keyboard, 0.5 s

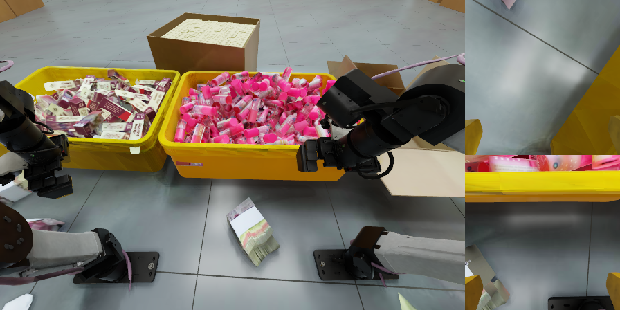R 220 350 261, -1 94 35, 100 1 0, 94. L -431 401 268, -15 99 7, -47 -13 87, 94. Camera 566, 0 77 64, 100 0 0

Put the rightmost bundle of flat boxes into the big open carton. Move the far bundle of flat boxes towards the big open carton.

R> a46 f23 s27 q12 L> a72 f10 w10 i1 q7 j1
